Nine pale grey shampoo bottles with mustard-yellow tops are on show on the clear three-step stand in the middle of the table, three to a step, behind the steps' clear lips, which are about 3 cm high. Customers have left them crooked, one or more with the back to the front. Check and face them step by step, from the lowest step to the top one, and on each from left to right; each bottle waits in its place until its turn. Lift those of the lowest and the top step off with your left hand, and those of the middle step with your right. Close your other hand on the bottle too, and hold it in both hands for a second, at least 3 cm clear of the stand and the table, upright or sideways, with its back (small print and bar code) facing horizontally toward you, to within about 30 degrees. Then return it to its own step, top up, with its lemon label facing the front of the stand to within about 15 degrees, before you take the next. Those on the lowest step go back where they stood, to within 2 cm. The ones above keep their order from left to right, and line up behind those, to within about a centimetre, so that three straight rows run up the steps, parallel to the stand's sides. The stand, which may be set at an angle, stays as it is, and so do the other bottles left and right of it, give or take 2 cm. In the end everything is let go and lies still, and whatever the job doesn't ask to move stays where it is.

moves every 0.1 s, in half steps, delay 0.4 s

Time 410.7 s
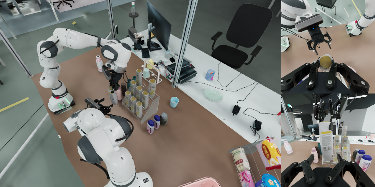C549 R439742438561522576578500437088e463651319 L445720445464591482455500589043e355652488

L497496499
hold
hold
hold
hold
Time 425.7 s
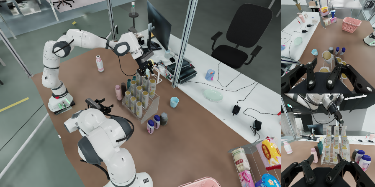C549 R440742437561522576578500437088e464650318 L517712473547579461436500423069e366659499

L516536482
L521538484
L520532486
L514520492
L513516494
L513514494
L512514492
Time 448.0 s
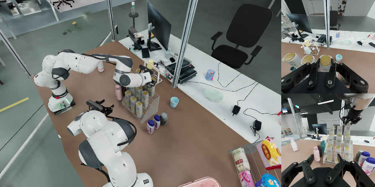C549 R440742436552523582584500446088e466648314 L523719471553560560575500434040e372672462

L503506497
L503504497
L504502498
L504502498
L504502498
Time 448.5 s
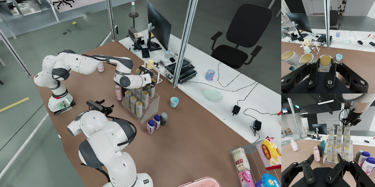C549 R440742436552523582584500446088e466648314 L523722471553560560575500434040e372672461

L504502498
L503502497
hold
hold
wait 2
L500502500500500500523
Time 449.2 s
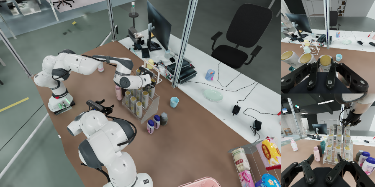C549 R440742436552523582584500446088e466648314 L523723471553559561575500434040e372672461

L499502498500500500523
L499500498500500500523
L498498501500500500517
L490482493500500500509
L482474484
L469460470
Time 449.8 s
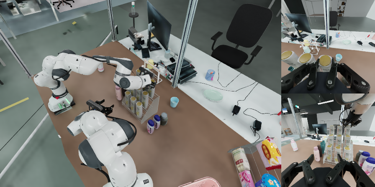C549 R440742436552523582584500446088e466648314 L523723471554559560575500433050e372672461

L464452464
L469458470
L470458474500500500524
L473456475500500500525
L474454477501500502522
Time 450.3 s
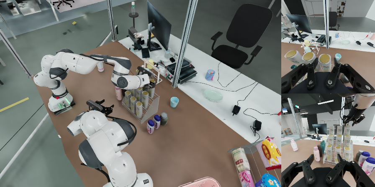C549 R440742436552523582584500446088e466648314 L519717466554559560574500433063e369670460

L475460479501498502513
L484472483
L487474486
L486476489
L490482492
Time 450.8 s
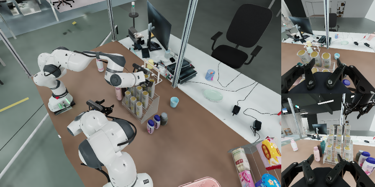C549 R440742436552523582584500446088e466648314 L513706460554559560574500433083e364665460

L490486492
L493490494
L494490496
L494490496
L492488493
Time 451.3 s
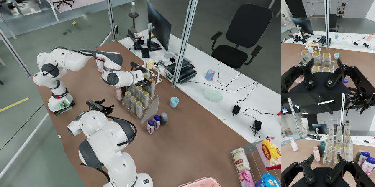C549 R440742436552523582584500446088e466648314 L510700456554559560575500434088e362664459

L490486493
L494492496
L497496499
hold
hold
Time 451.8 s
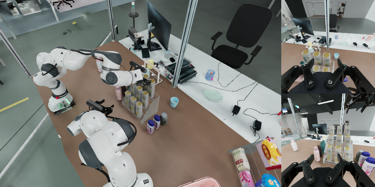C549 R440742436552523582584500446088e466648314 L509698455554559560575500434088e361664459

hold
hold
hold
hold
hold
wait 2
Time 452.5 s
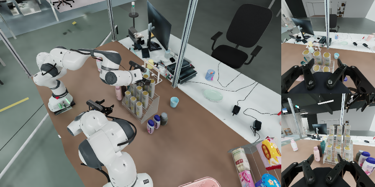C549 R440742436552523582584500446088e466648314 L508697454554559560575500434088e361664459

hold
hold
hold
hold
hold
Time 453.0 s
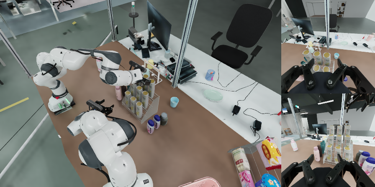C549 R440742436552523582584500446088e466648314 L508697454554559560575500434088e361664459

done
